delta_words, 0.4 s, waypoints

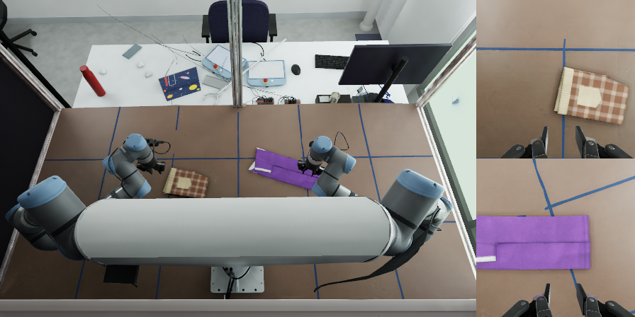R 343 1380 591, 0 100 0, 94 0 -33, 43. L -449 1327 582, 0 100 0, 100 0 0, 44. Camera 1544, -2 90 44, 100 2 0

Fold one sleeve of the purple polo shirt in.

R left 150 up 5 near 50 ccw 1 tipleft 1 open 1 L away 1 tipleft 1 close 1
